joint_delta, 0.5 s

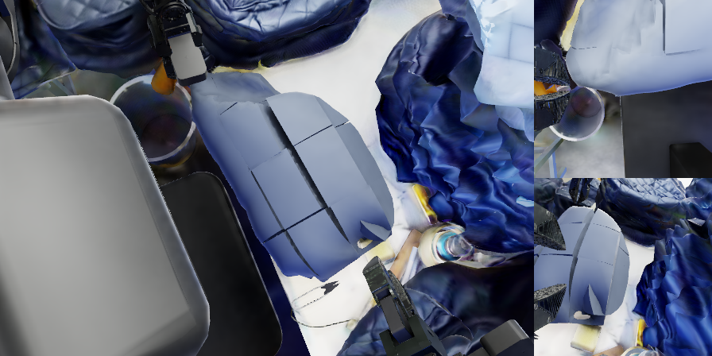R joints -35 -70 56 -115 -108 42 -2, 336 -116 239, 15 72 -67, 35 -68 -65, 41. L joints 81 101 23 -122 12 28 -25, 173 358 66, -8 -12 -99, -100 6 8, 7. Camera 179 -51 1001, 7 16 -98, 92 -38 0

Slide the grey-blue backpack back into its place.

R500500500500500500500501 L511516509488517515515500
